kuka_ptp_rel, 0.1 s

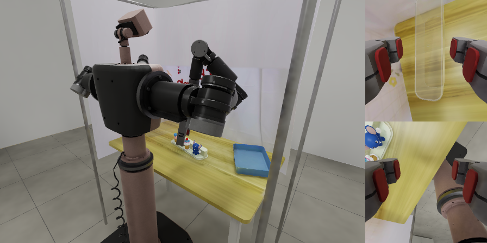R joints -24 106 -148 117 83 -124 8, 201 -124 191, -9 14 -99, -91 -41 2, 105. L joints -138 -103 136 -114 -2 141 -30, 498 322 192, 47 11 -88, -26 -93 -25, 97. Camera -414 -637 572, 72 61 -34, 64 -76 0

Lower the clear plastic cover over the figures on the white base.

R: GRIP(106.0)
L: PTP_REL {A1 2.25, A2 0.96, A3 1.14, A4 -0.73, A5 1.11, A6 -1.38, A7 -0.24}
L: GRIP(106.0)
